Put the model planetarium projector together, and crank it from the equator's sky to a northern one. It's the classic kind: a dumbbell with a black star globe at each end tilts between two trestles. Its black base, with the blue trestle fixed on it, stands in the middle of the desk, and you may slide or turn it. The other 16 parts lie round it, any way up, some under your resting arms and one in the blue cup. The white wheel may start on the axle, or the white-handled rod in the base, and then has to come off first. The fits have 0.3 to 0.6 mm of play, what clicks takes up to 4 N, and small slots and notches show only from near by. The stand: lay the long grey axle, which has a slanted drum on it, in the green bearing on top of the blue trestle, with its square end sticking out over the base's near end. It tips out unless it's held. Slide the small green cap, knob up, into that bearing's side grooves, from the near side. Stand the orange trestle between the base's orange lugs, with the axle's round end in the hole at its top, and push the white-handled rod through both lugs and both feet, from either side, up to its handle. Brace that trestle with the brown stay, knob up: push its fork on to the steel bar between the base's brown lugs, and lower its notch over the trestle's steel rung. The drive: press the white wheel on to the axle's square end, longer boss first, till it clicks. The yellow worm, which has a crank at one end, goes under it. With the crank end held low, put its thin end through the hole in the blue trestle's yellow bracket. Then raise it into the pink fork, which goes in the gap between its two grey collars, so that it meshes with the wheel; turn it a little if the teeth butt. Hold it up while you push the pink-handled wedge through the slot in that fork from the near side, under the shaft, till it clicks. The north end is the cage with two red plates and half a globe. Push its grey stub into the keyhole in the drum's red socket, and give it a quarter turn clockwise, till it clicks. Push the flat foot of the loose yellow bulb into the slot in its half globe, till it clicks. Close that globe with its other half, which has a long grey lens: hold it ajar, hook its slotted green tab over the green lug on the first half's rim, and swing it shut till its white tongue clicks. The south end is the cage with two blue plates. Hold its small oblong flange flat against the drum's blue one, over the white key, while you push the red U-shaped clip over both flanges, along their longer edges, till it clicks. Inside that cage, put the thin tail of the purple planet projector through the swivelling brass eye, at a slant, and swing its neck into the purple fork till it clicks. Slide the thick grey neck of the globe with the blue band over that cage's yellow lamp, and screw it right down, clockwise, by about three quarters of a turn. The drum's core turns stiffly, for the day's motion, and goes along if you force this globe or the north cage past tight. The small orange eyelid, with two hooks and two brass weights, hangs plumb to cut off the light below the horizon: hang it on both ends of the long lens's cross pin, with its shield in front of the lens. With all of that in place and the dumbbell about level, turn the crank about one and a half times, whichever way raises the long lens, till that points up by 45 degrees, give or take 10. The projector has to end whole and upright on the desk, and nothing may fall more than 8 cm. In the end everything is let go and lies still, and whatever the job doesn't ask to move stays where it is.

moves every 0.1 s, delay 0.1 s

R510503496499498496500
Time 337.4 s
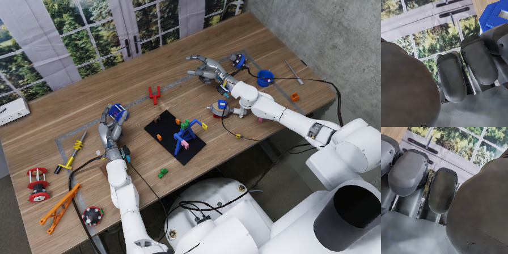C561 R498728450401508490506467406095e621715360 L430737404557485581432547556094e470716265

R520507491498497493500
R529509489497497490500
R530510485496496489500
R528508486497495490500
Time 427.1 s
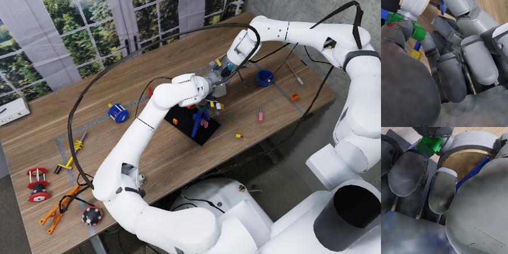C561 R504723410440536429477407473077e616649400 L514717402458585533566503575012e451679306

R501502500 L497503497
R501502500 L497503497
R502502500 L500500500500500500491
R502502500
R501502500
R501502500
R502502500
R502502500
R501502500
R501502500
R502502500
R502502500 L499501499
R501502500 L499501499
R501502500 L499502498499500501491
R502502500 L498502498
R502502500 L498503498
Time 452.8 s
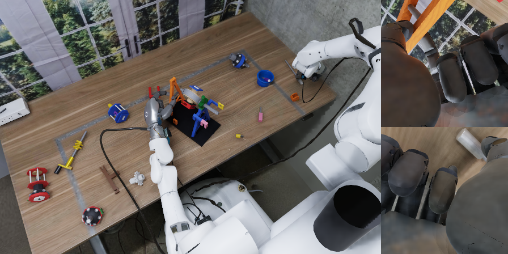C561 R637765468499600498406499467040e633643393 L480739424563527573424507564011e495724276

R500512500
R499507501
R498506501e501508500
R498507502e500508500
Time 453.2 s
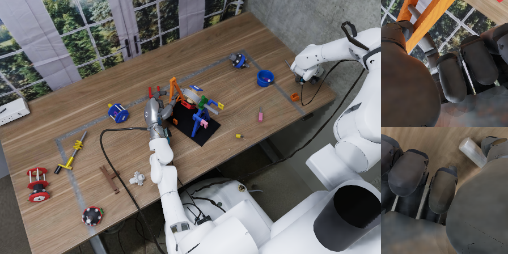C561 R638769467500600498406500467040e631646394 L480739424563527573424507564011e495724276

R499508501
R499505501
R498502501500500500483
R498501501500500500483
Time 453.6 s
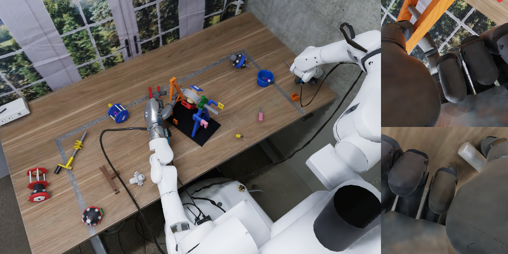C561 R638771467501600498406500467034e631648394 L480739424563527573424507564011e495724276

R497501501500500501495
R498500501
hold
hold
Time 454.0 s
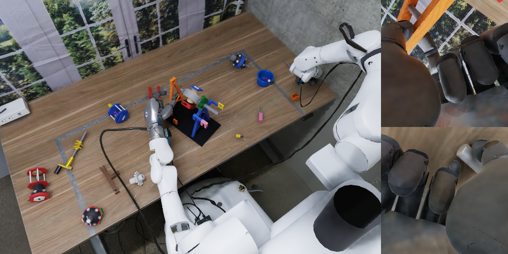C561 R638772467500600498406499467022e630648394 L480739424563527573424507564011e495724276

R499503501500500500491
R499506501500500500491
R499505501500500500484
R498503499500500501487
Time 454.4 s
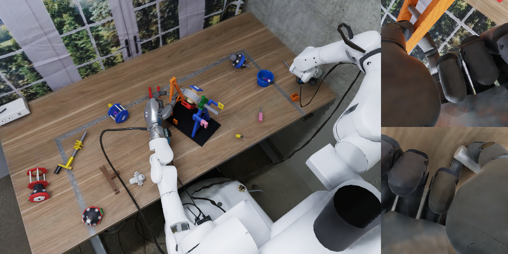C561 R638772468501600498406500467013e630649394 L480739424563527573424507564011e495724276

R498503498500500501490
R498503498500500501490
R498503497499500500490
R499503497
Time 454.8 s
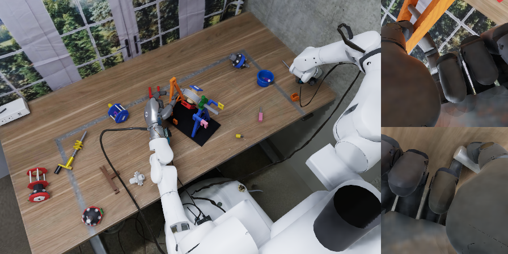C561 R638772468501600499406500467012e630649394 L480739424563527573424507564011e495724276

R499503497
R499503497
R499503497
R499503497
R499503497
R499503497
R499503497
R499496497
R499489497
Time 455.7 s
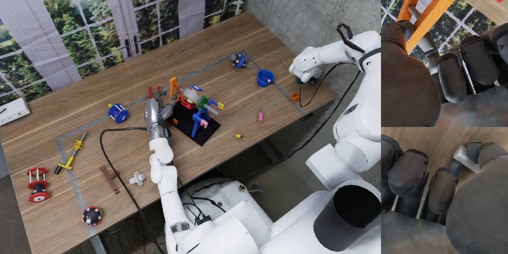C561 R638772468501600498406500467012e630647394 L480739424563527573424507564010e495724276

R495476501500500502490
R491467504500499503490
R475462506498497508490
R461461507496496513490
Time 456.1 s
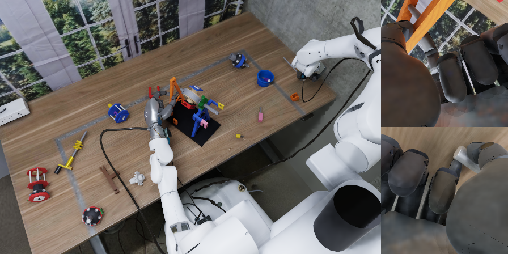C561 R635763468497600496406496466012e634643392 L480739424563527573424507564010e495724276

R460467506496496514490
R465475505497496513490
R468481501496496512490
R481488501498498507490
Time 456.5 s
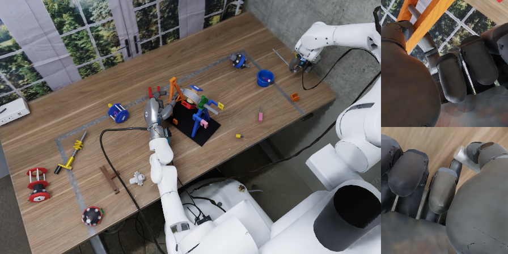C561 R619751469477597488412474461012e638635389 L480739424563527573424507564010e495724276

R480488501498498507490
R473486499497497510490
R468482501497497512490
R467482500497497513490
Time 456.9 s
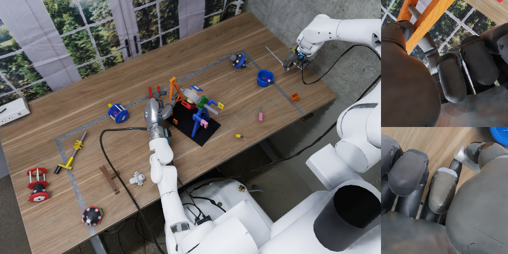C561 R611747468467593484416463460012e639633388 L480739424563527573424507564010e495724276

R466482500497497513490
R469484500497498512490
R468484500497498513490
R467484499497497514490
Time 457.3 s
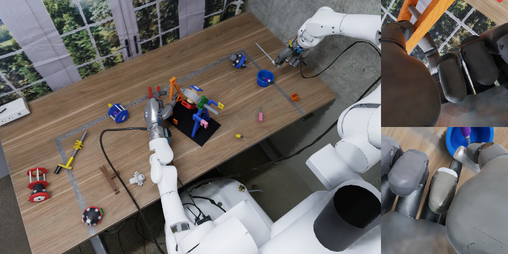C561 R598741467452585477426447459012e640632387 L480739424563527573424507564010e495724276

R470485499497498512490
R470486498498498512490
R467486496498498514490
R469488495497498513490
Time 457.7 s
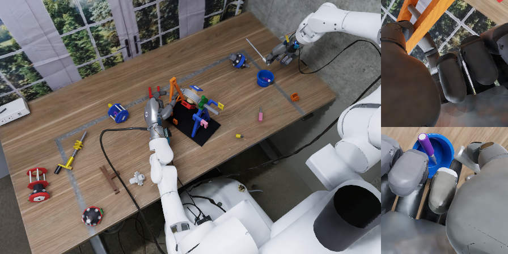C561 R585735466438574472438433460012e640632387 L480739424563527573424507564010e495724276

R469489494497498513490
R467489493497498514490
R470491492498498513490
R470492491498498513490
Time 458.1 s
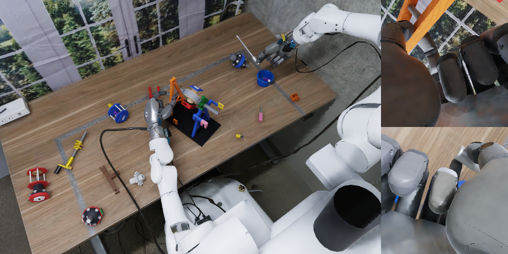C561 R573731463426559467453421461012e641633386 L480739424563527573424507564010e495724276

R467493488498499514490e500501500
R470494489498499513490e499500501
R472496487498498512490
R469496486498498513490
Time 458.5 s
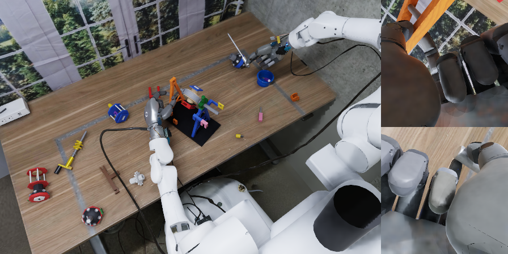C561 R559728459417542464472412462012e642635386 L480739424563527573424507564010e495724276

R470497484498498513490
R470497484500499513490
R469498483500499514490
R469499481499499513490
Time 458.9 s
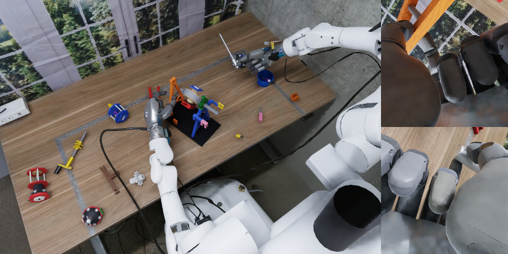C561 R548726453411528463487408462012e643638386 L480739424563527573424507564010e495724276

R470500480500499513490
R470501479501499513490e494507505
R470503477501499513490e491508507
R483505484500499507490
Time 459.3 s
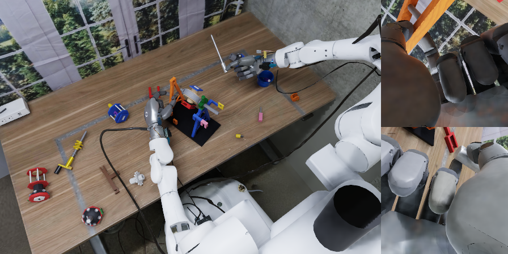C561 R536725447408511462506408460012e642642387 L480739424563527573424507564010e495724276

R484508482500499507490
R476504481503499510490
R471506473503498512490
R481505481501499508490
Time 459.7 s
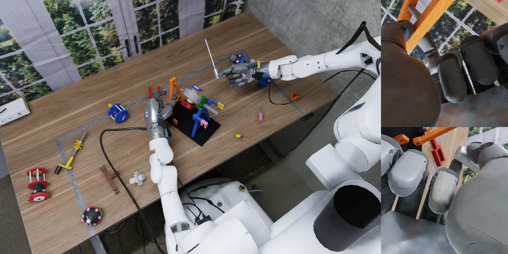C561 R527727439408500461518411458012e639646389 L480739424563527573424507564010e495724276

R485507483501499506490
R484505485502499506490
R484506483502499506490
R488505486501500505490
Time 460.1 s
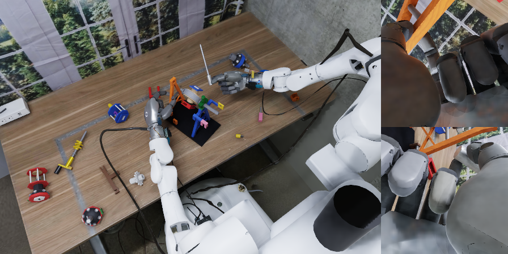C561 R521729433409493459527415455012e635652392 L480739424563527573424507564010e495724276

R490504489501500504490
R492503491501499503490
R495503493
R496503494501500502490
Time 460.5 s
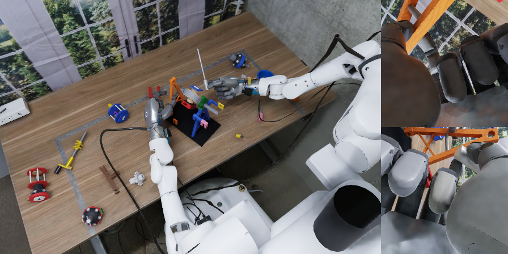C561 R517731428410489459531417454012e632656393 L480739424563527573424507564010e495724276

R496503494
R495503493501500502490
R495502494
R496501495
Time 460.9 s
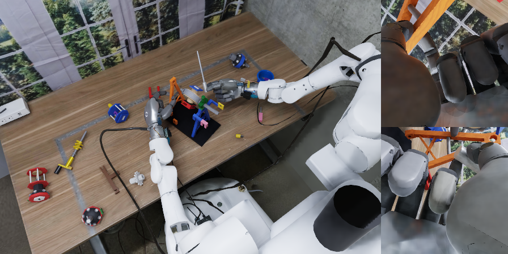C561 R516733426410488459533418453012e631658393 L480739424563527573424507564010e495724276

R498500498
R498499499
hold
hold
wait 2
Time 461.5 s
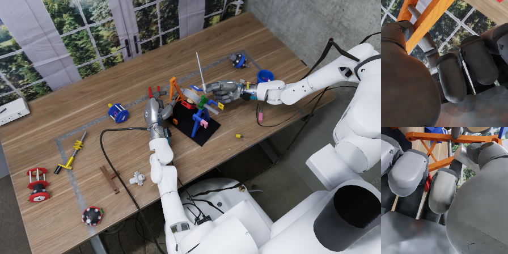C561 R516733426410488459533418453012e630658393 L480739424563527573424507564010e495724276

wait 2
L502505499
L503510498500501500492
L504509498
L502507499500502501492
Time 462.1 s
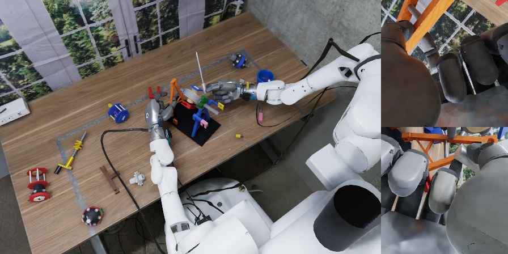C561 R516733426410487459533418453012e630658393 L481741424564527572424507565010e495724276

L502506499
L502508499
L502507499
L503504498
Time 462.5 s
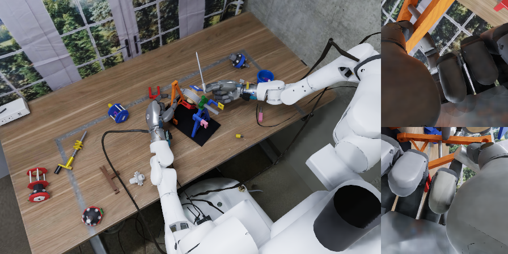C561 R516733426410487459533418453012e630658393 L482744423565527571425506566010e494724277

L503501498
L504501497
L503501497
L502501498
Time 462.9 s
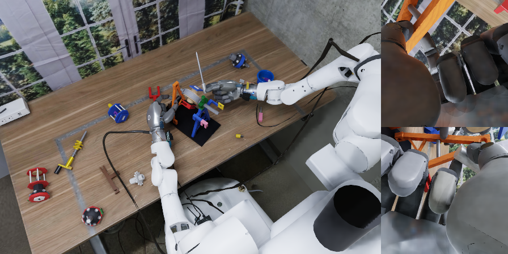C561 R516733426410487459533418453012e630658393 L483744423565527571425506566010e494724276

hold
hold
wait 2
L501501499500501500492
L501501498
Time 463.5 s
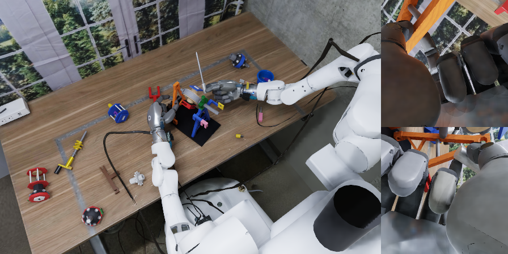C561 R516733426410487459533418453012e630658393 L483744422565527571425506566010e495724276

L501501498
L502501499
L503501498
L503501498
